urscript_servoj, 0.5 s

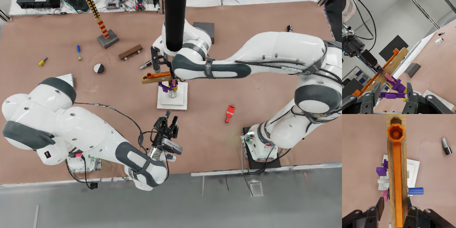R joints 48 3 11 -110 -1 115 -35, 293 -24 309, 1 -1 -100, 99 11 1, 40. L joints -66 17 -47 -138 97 82 -104, 82 -6 278, 92 -40 -3, -30 -64 -70, 48. Camera -177 11 1164, 29 -1 -96, -6 -100 0
servoj([0.8461, 0.0579, 0.1954, -1.9282, -0.0228, 2.0134, -0.6022]) # right
rq_move(133) # right
servoj([-1.1443, 0.3035, -0.8282, -2.4091, 1.7004, 1.4273, -1.8235]) # left
rq_move(110) # left

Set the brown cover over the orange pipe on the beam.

servoj([0.8475, 0.0604, 0.1938, -1.9207, -0.0317, 2.0141, -0.5974]) # right
rq_move(132) # right
rq_move(111) # left
